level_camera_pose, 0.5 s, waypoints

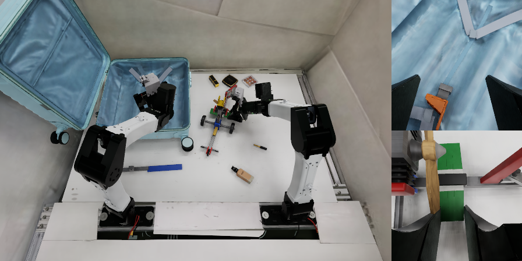R 161 817 567, -82 51 28, 32 0 95, 32. L -199 706 571, -49 33 80, 85 1 52, 94. Camera 850, -1 86 51, 100 1 0
R540704392418551528532500595032 L450677393451533580585501552094

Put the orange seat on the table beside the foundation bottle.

R540704392418551528533500595021 L452684388466561571593511535027
